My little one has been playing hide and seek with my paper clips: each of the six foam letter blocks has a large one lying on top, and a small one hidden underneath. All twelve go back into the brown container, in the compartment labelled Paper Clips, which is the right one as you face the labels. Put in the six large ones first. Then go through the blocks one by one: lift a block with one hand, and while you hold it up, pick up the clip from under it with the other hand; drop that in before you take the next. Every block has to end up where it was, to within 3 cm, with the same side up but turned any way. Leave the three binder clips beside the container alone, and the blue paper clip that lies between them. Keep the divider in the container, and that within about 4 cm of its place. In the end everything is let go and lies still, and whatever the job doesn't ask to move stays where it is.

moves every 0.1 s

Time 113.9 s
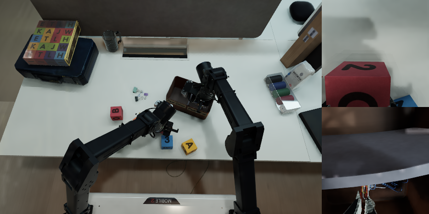C565 R546712353499600509544492589005 L497711325512594531594499466044

R499506501499501501495 L498511500
R499507501 L498511500
R499507501 L498511500
R499503501 L498507500
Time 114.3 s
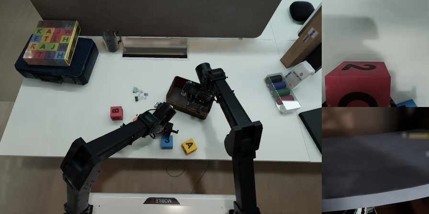C565 R546715353499600509545493589005 L497714324512594531594499466044

L498505500
L497503500
L497503500
L497503499
L497503499
L498503500
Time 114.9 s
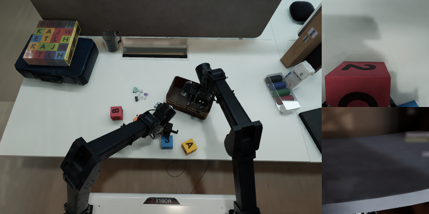C565 R545715353499600509545493589005 L497715324511594531594500467044

hold
hold
hold
hold
R500499500500500500514 L500500500500499500525
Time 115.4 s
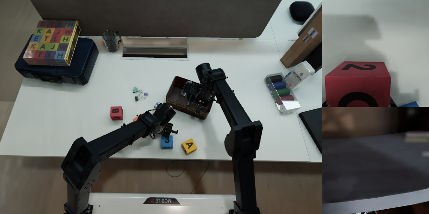C565 R545715353498600509545493589006 L497715325510594531594500467048

R500499500500500500513 L500499500500500500525
R498491499500500500510 L500491500499500500516
R496484498 L500484499
R492474497502503502500 L494475497499499500500
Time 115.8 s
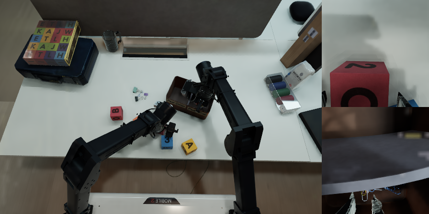C565 R545712354498600509545492589017 L497713325510595531595501467067

R489468494503504503500 L487469494498498500500
R488461494504505504500 L478471491498497500500
R488457496506505504500 L472479489497498500500
R487460495505505504500 L468489486496498500461
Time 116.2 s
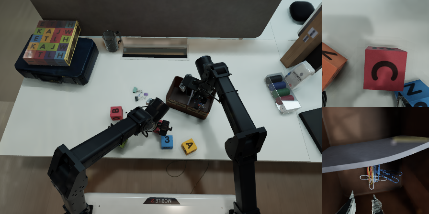C565 R541701352495599514551490586017 L490704323508595530596501471067

R485462493504505504500 L467494485497498500461
R479467490503505504540 L467495485497499500474
R474471488503505505540 L468495486498499499493
R469483486503505505540 L468496486498499499500
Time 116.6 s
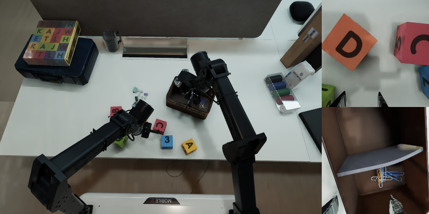C565 R533689349491598519557489581056 L475702317506596526597500475029

R466491485503506505525 L468497487498499500500
R465500488504506505513 L469497487497499500500
R465505490504506505500 L468497486497499500500
R467507491504506505500 L468498485497499500500
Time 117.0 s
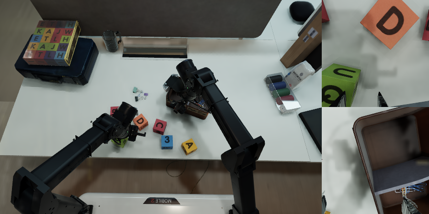C565 R520691343487597521563491578074 L462701313505597524598501478029

R467507491504506505500 L468498485
R467507491503506504500 L468498485497500499500
R467507491503506504500 L468497485497500499500
R467508491502506504500 L471498487497500500500
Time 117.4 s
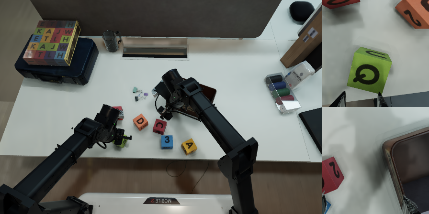C565 R508695339484596523568494573074 L449700309504597522598500481029

R467508491502506504500 L475498487497500500500
R467508491502506503500 L480499489
R467512490501506502500 L484499490498500499500
R468514490500506502500 L488499492
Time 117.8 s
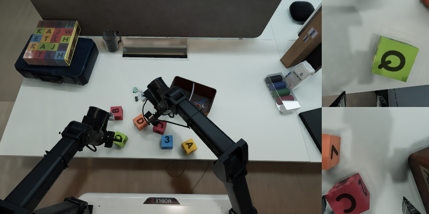C565 R495699334482595525572496569074 L441700306503598521599500483029

R468513490500506502500 L490499493
R480507496501504502500 L495499495
R481505497501504501500 L497500496498501500500
R481504497501504501500 L497500496
